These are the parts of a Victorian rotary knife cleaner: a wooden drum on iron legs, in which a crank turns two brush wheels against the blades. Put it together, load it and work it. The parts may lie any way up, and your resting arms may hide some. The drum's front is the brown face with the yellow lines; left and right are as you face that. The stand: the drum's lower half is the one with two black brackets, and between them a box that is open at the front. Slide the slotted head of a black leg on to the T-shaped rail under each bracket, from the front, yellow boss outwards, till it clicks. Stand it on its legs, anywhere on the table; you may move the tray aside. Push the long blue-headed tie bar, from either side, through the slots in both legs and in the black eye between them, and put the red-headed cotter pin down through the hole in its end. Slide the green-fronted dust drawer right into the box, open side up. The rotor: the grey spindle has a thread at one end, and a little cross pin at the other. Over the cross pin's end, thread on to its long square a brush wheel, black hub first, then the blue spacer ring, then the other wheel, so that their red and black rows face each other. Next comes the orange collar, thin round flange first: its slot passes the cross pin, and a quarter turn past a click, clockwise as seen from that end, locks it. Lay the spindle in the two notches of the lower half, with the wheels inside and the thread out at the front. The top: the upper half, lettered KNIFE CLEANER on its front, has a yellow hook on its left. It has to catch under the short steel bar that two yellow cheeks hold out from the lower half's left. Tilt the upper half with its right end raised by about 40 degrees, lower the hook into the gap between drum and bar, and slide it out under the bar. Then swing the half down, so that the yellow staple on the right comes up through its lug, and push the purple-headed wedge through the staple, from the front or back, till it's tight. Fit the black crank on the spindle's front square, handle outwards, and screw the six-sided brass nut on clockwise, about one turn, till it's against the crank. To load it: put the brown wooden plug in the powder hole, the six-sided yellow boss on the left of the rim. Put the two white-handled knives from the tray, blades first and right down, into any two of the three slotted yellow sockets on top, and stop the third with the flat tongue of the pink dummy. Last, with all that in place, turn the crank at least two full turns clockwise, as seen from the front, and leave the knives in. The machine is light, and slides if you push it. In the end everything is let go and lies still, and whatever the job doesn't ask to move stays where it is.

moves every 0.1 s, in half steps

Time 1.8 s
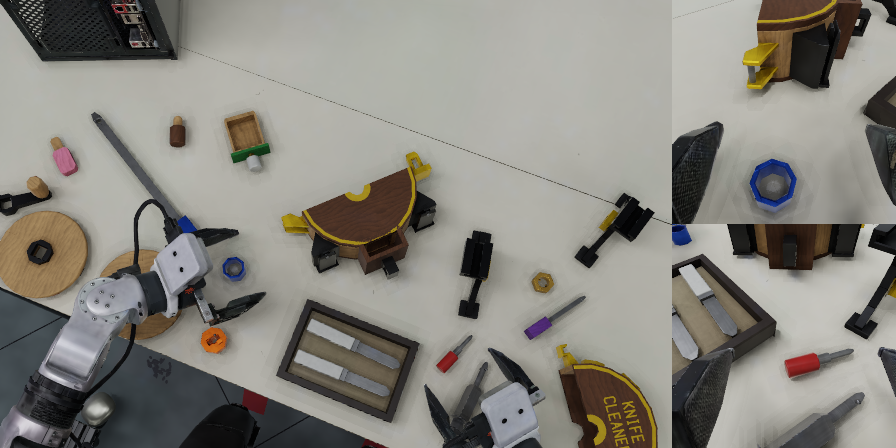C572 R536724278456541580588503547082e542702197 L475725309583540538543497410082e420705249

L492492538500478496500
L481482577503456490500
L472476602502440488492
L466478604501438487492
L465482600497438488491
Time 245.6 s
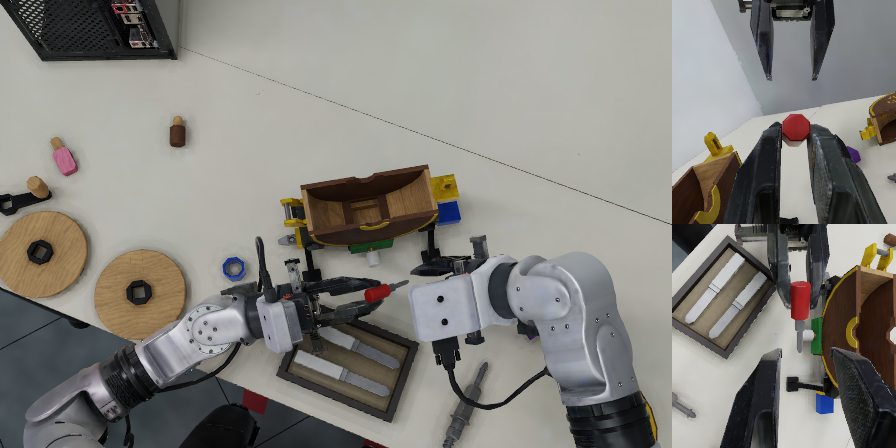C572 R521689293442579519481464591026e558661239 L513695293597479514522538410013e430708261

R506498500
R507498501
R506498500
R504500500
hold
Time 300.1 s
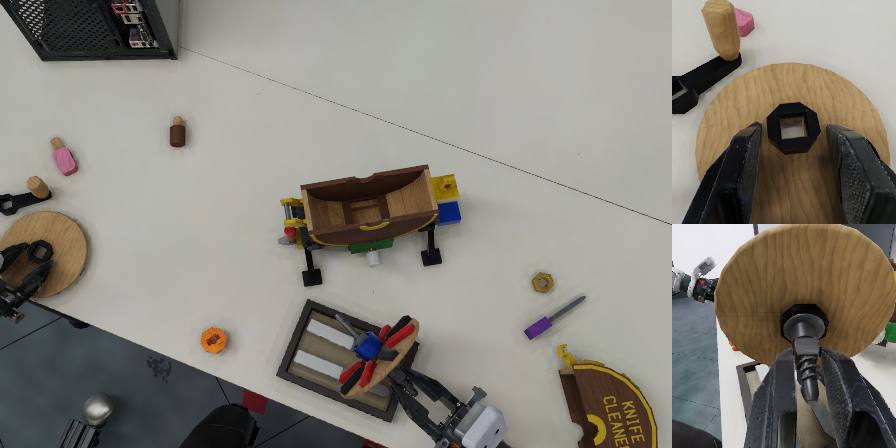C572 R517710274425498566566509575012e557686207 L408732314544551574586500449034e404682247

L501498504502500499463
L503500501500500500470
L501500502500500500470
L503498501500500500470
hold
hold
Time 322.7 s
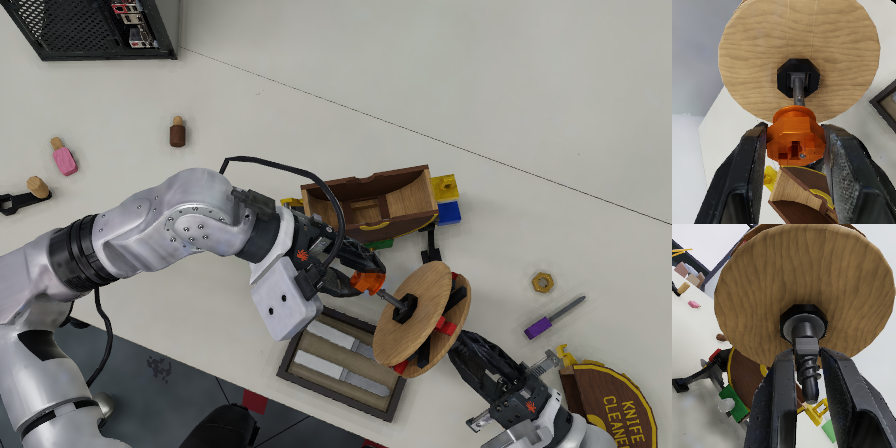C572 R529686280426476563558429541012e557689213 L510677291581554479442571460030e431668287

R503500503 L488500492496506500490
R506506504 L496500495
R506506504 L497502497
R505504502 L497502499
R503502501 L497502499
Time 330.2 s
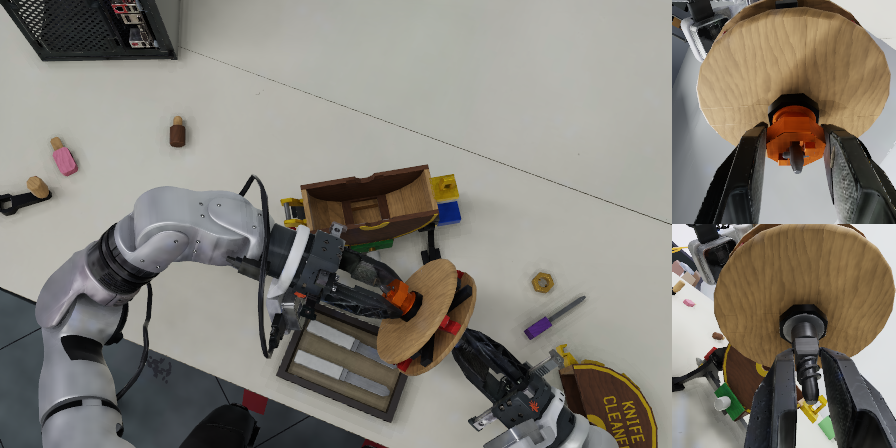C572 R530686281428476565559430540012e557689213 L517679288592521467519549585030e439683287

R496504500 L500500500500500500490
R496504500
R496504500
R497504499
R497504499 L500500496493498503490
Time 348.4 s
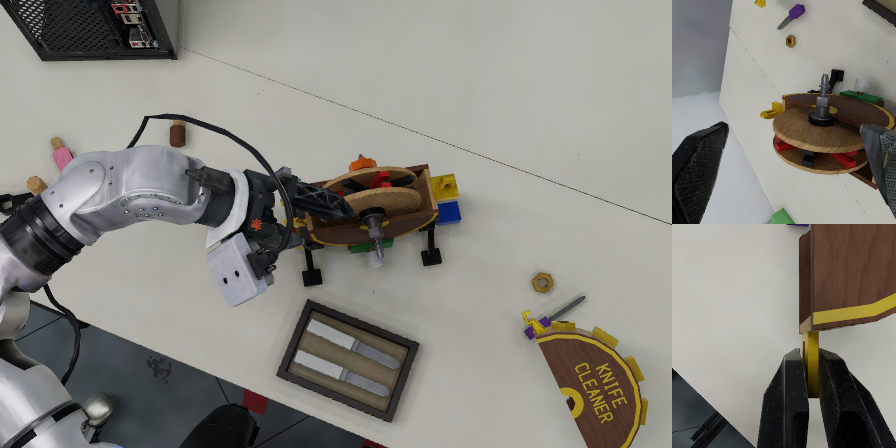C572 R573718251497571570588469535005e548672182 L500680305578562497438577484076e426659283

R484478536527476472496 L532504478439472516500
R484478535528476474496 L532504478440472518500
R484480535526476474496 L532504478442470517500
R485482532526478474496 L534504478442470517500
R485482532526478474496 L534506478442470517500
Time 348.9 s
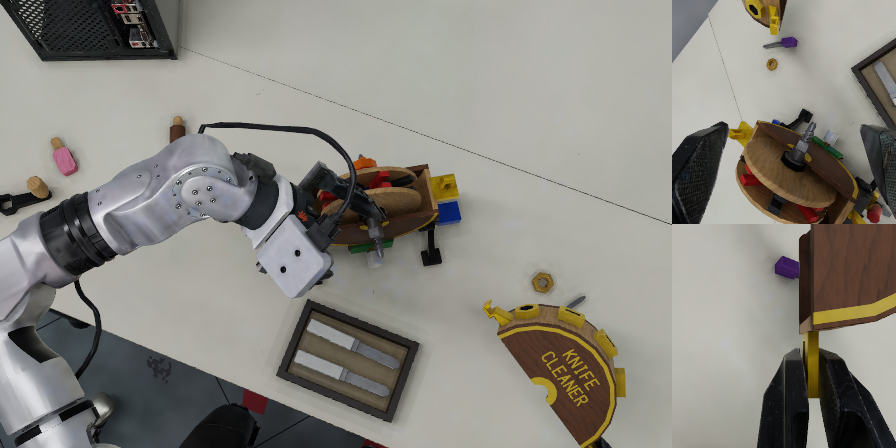C572 R570714259497557582573446541005e547678182 L507680300572568485438553442076e433656287

R483482533526478474496 L534506478442472517500
R483482533526478474496 L537506479442470517500e546502518
R482484531526478474496 L537504481442470517500
R482484531526476474496e499538520 L543502478444470516500
R480482532526476474496 L544504480446468515500
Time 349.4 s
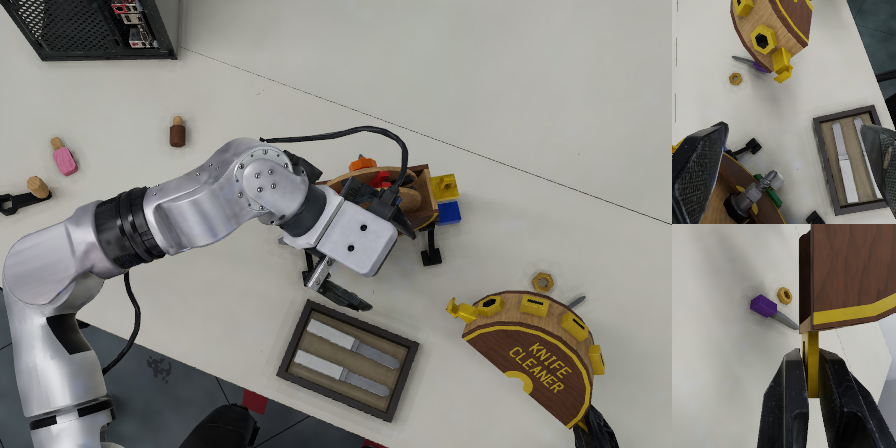C572 R567710267492541591554425539005e548684186 L516681294567567470449513415076e444656290

R480482532526478474496 L551510477446470515500
R478484531524478475496 L558516477446470515500
R480484530525478477496 L558520477453474512500
R480484530526478479496 L553520481461476511500
R481486527522480480496 L543518485469480508500
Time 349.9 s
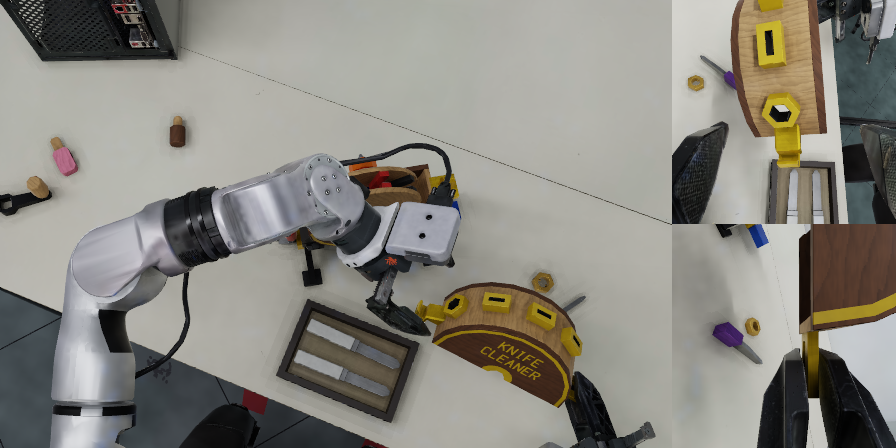C572 R564706274483526595533411530005e550690193 L528686288567562460467477409076e456658291

R481488523521482483496 L538518487473484507500
R486492512513488490496 L524510495484490502500
R490496506507494497496 L512502497492496501500
R493496503 L504500500
R493492503
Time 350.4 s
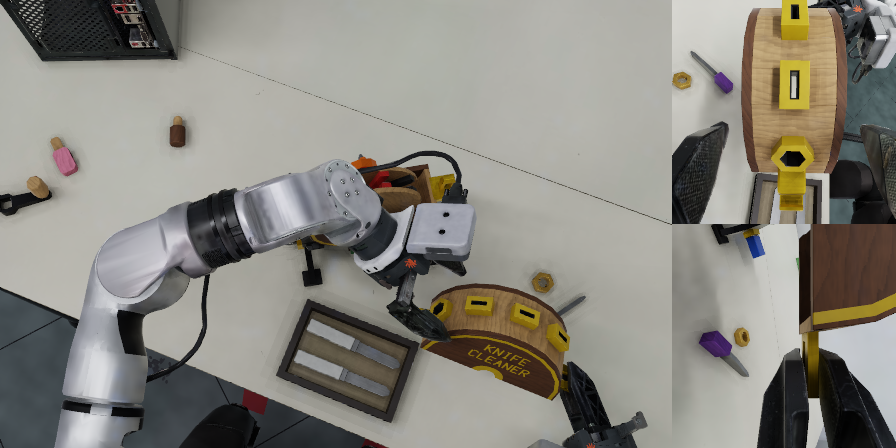C572 R563706276479522595526407527005e550692196 L532688287568560458473467409076e460660291

R493492503 L503498497
R493490503 L503498497
R494492502
R496494501
R498496501
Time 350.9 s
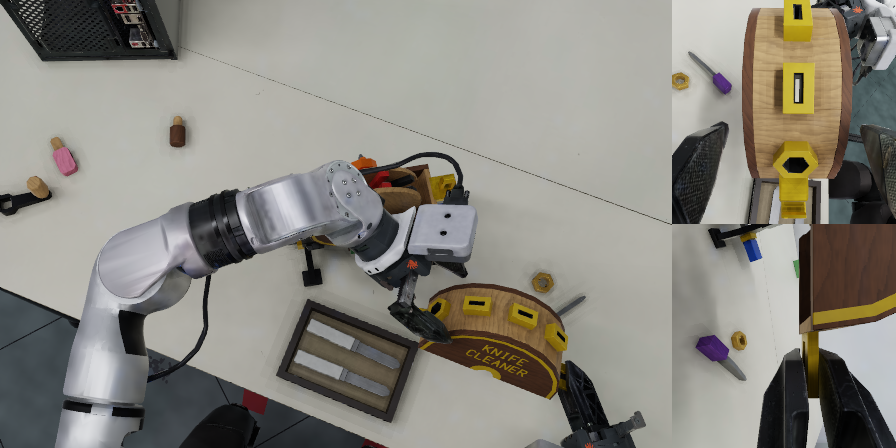C572 R562705276478521595526407526005e550692196 L532688287568560457473467410076e461660291

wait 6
L513512490503500501500
L526526479
L530530477
L524528484500500500500
L519520488
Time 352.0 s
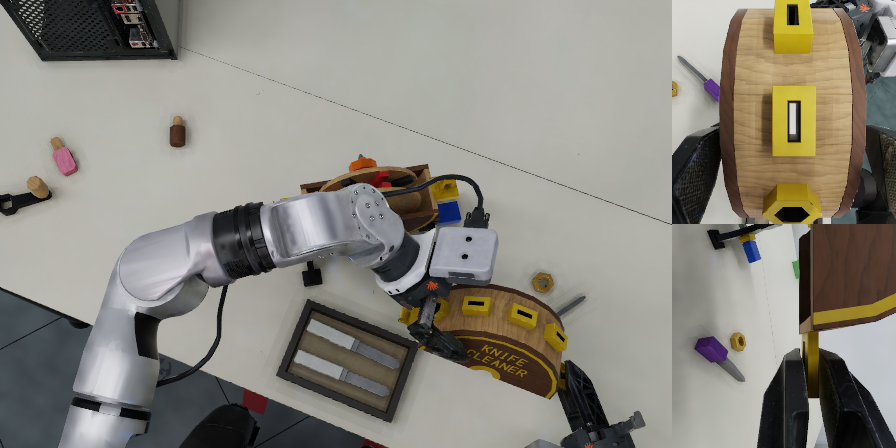C572 R562705276478520595526407526005e550692196 L537692283567561457472468410076e464662290

L516516491
L511516496
L511514496
L506512500
L503508501
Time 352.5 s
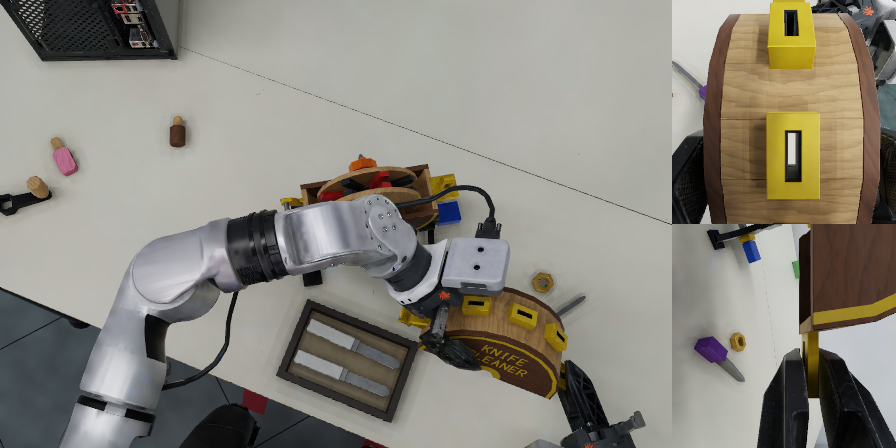C572 R562705276478520595526407526005e550692196 L540694281567561458472468410076e467664289

L499508503501500502460
L499508503501500502460
L497506499501502502460
L497506499501502502460
L497506499500502500460
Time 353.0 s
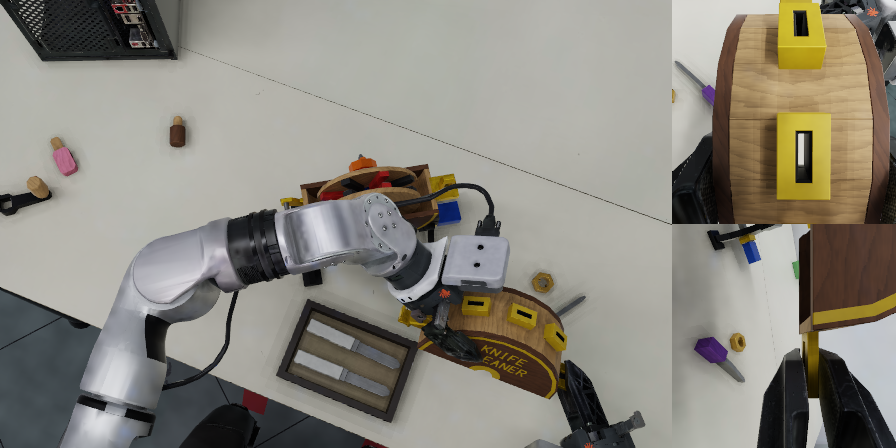C572 R562705276478520595526407526005e550692196 L540694282568560458472468409062e467664289

L497504499
L497504499
L497504499
L497504499
L497504499
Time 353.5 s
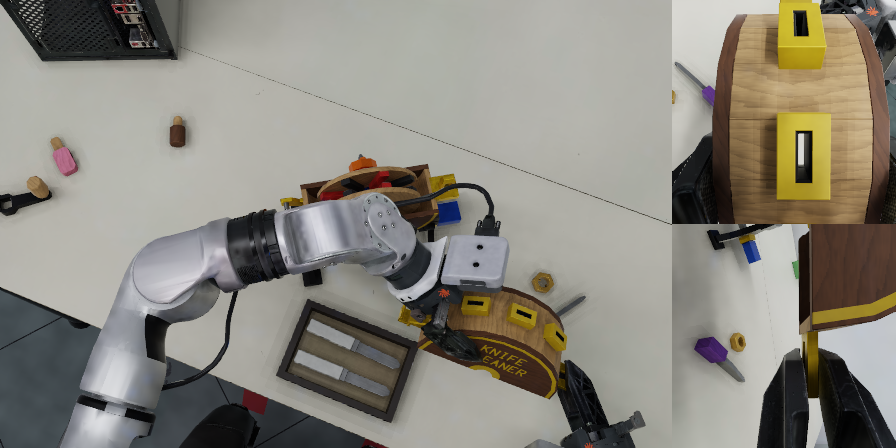C572 R562705276478520595526407526005e550692196 L540694282568560458472468409062e466664290

hold
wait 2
R500500500500500500520
R500500500500500500520
R505498485499500498513
R510498470 L504494500
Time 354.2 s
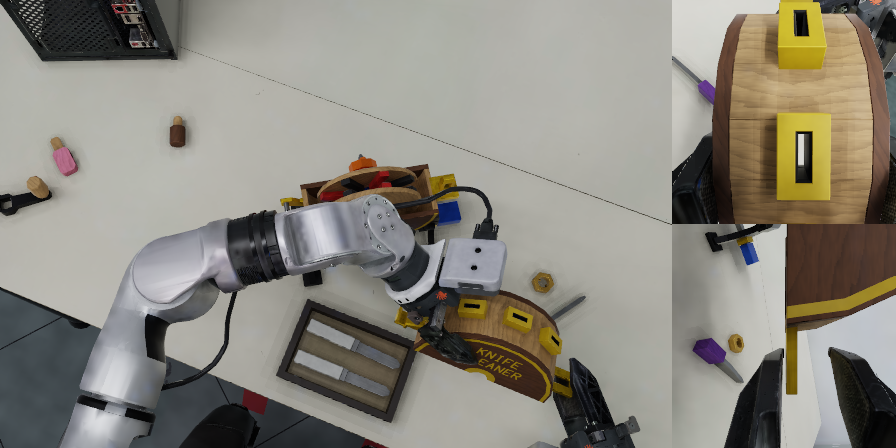C572 R562704276478519596527407525023e550692196 L539695281566561457471468410062e466664290

R512494461 L505494502
R511492459 L504492505
R510492459 L504492505
R510494459 L503492503
R506498472 L503494503
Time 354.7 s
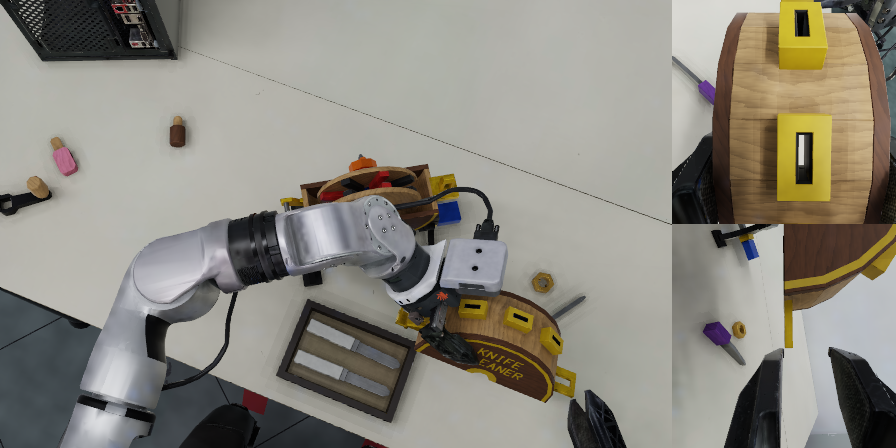C572 R565702267479518596526407524023e549689191 L539695281567561457472468410062e466664290

R503502486 L503494501
R500506494 L503494501
R500508494 L502496499
R498508494
R498510494
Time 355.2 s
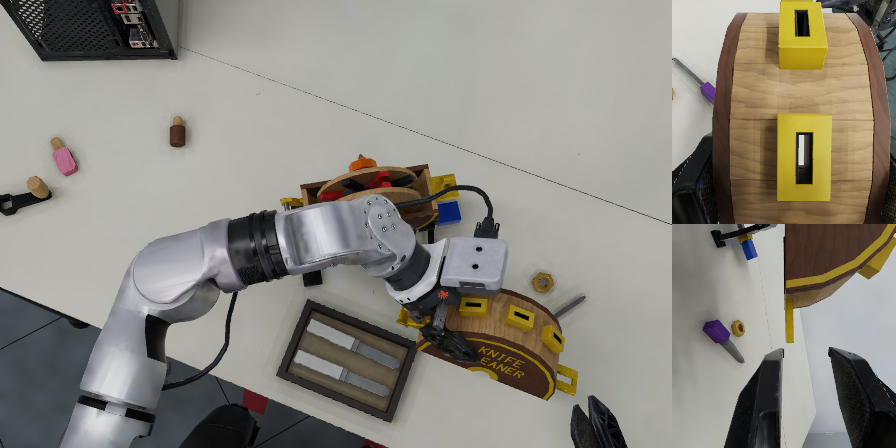C572 R565702266478518596526406524023e549688190 L539695282567561458472468410062e466664290

R499508496
R499506498
R499504498
hold
hold
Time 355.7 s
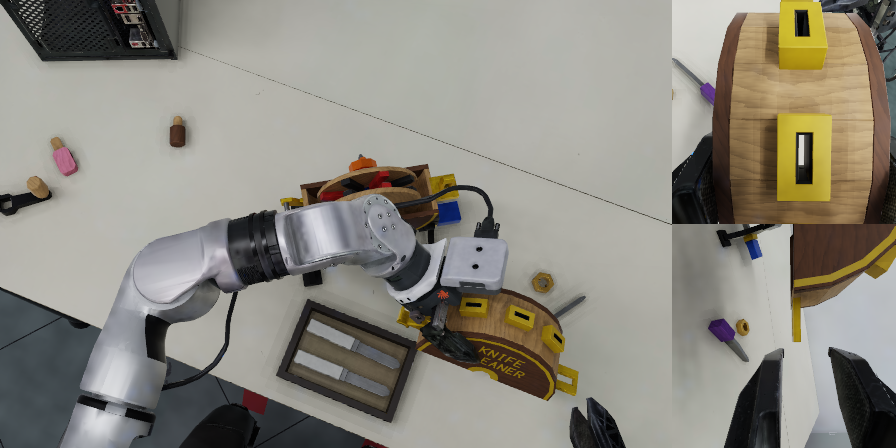C572 R565702266478520596526407525023e549688190 L539695282567561458472468410062e465664290

hold
hold
L481468518504492488490
L465436536507484475490
L454430542508480467490
L457442532507484465490
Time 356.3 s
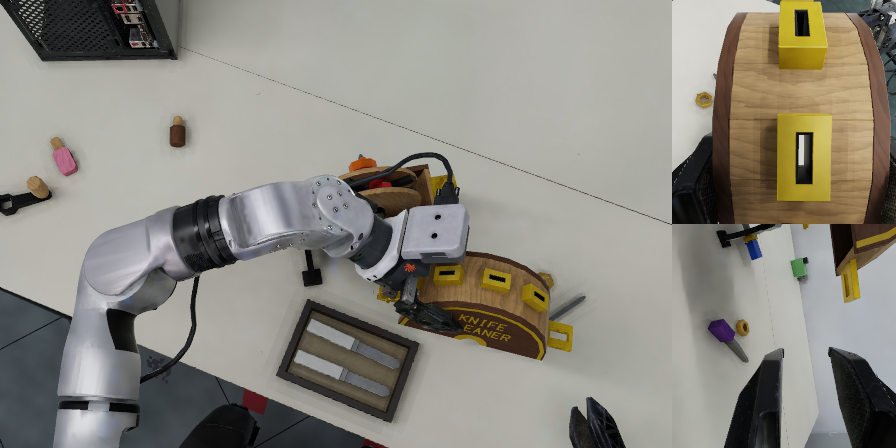C572 R565702266478520596526407525023e549688190 L533686290579552469479476405062e454664291

L458452534507484463490
L458452536508482462490
R458488530510486504500 L461456537510482461490
R415474558523472508500 L461456537512482461490
R385466574530464511500 L459458538512482461490
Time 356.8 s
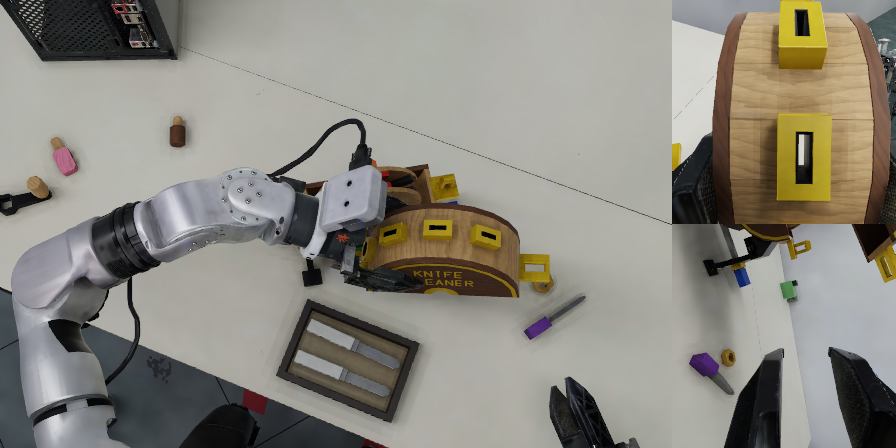C572 R556698272468510594526405519023e549691194 L522678300594530485489485402062e437670289

R380470572530464511500 L456458541512482461490
R390474564525466509500 L457458543512480461490
R400480557523468508500 L457458543514480460490
R419486545518474508500 L455462544514480460490e467538477
R431488538516478507500 L451464545515480462490e473540476
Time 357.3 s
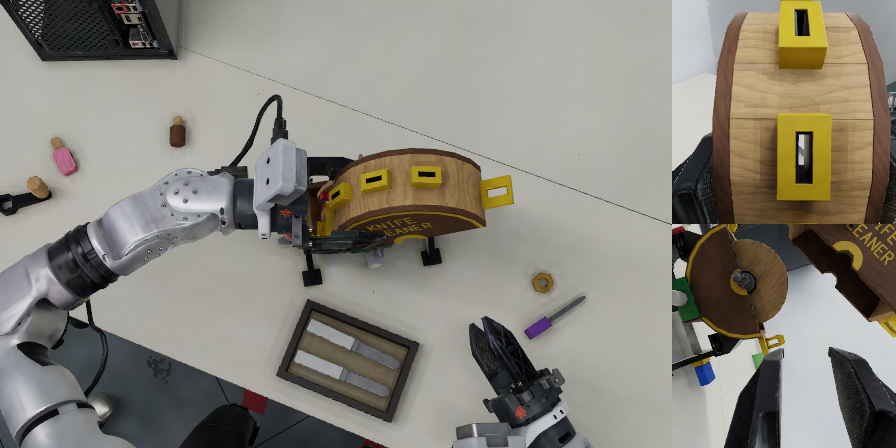C572 R535692286448489585529404505023e548700207 L512672310600503502503493400062e427677284

R445492529510484504500 L450468548515480462490
R452492526510486503500 L449474551515478462490
R469496515505490502500 L455496544513480467490
R481498507503494503500 L462516535510484472490
R489500500 L476528520508490482490
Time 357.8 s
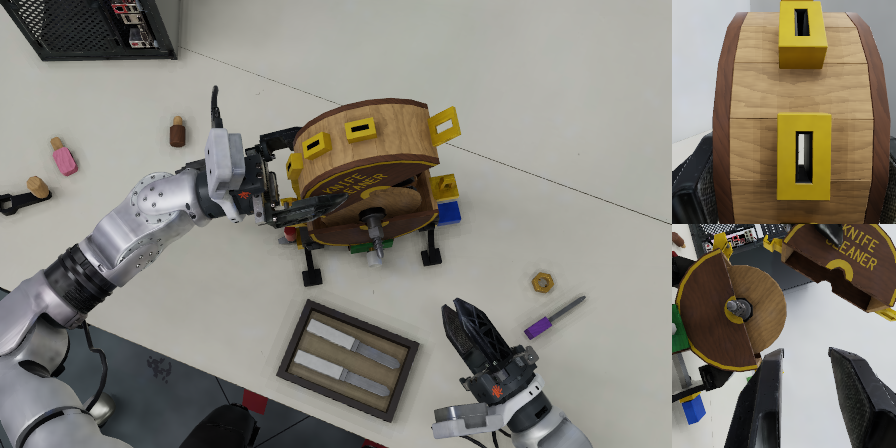C572 R530691290443485581530405503023e547702212 L503671320596478516516498401062e425686280

R490498502 L486536512505494491490
R490500502 L493536503
R492500501 L496538500
R494498500 L500528496
R494498500 L500518496
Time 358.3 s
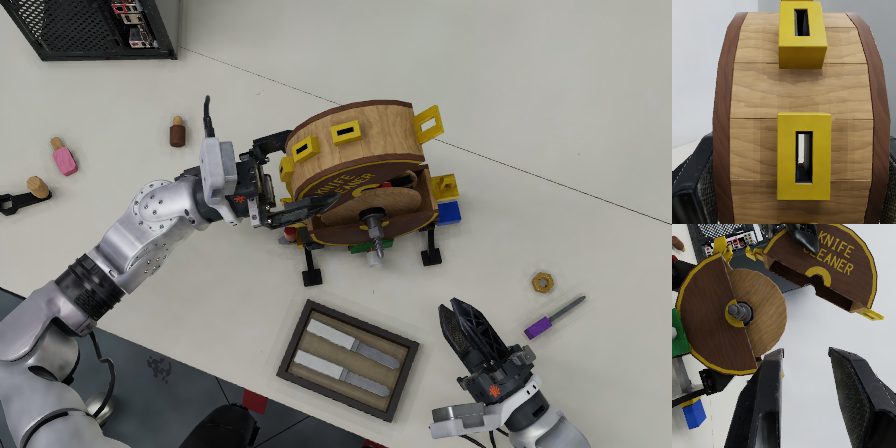C572 R529691290442484580531405503023e547702212 L501676321595474518518499402062e426690278

R496498501 L502510495
L502510495
L502510495
L502510495
L502508495
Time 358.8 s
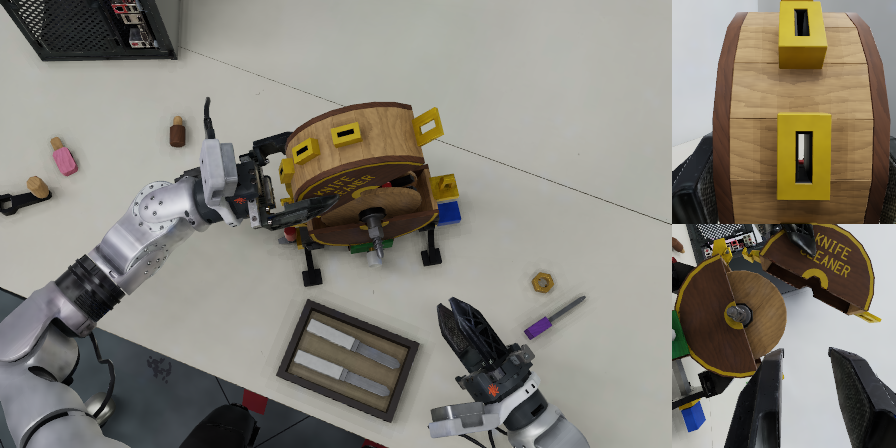C572 R528691290442484580531405503023e547703213 L501677321595475518518499402062e426690278

L502504495
L502502495
hold
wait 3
L500504500
L498508501
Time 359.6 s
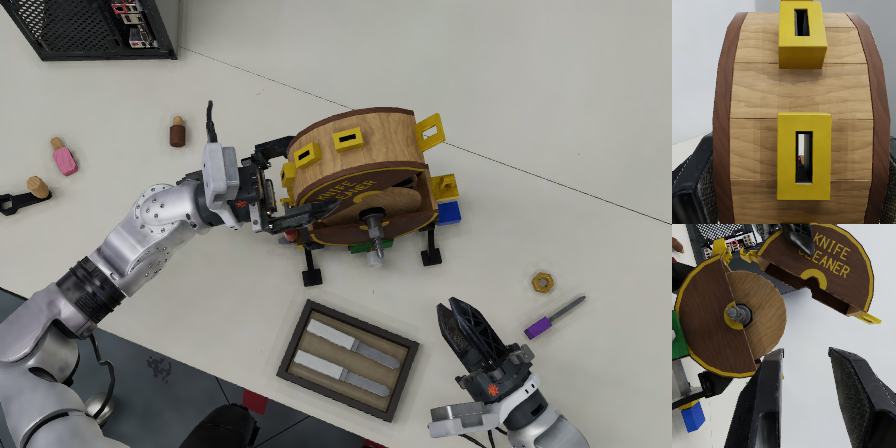C572 R528691290442483580531405503023e547703213 L501678320595475517517499401062e426690278

L498510501
L497512503
L498512501
L496514501
L497514503
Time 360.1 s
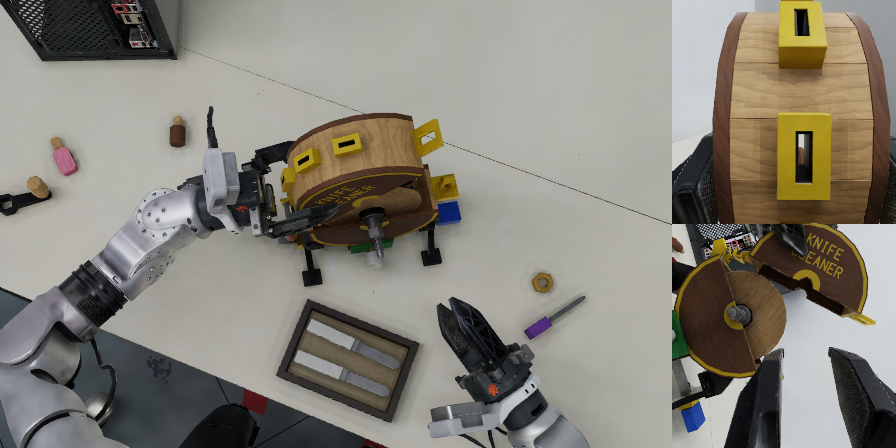C572 R528691290442483580531405503023e547703213 L501680320595475517517499401062e426692277

L497514503
L497514503
L499514503
L499512503
L499514503
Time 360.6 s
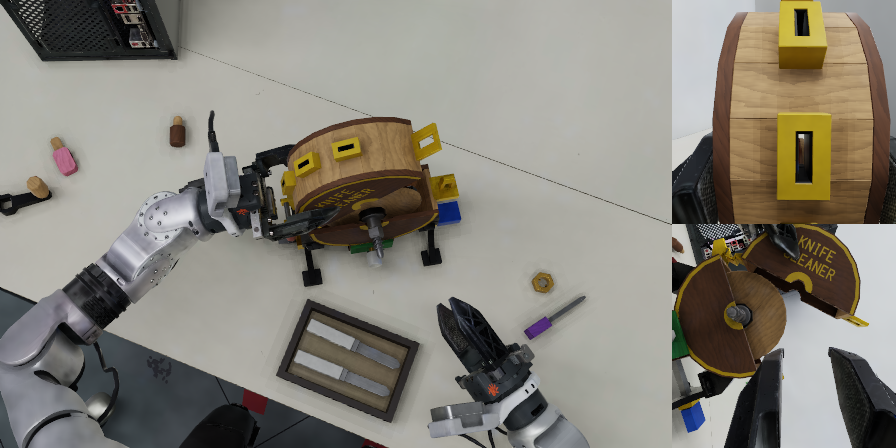C572 R528691290442483580531405503023e547703213 L501683320595475517517499401062e427693277

L496516501
L494516502
L493516503
L493516503
L494514502498500505490
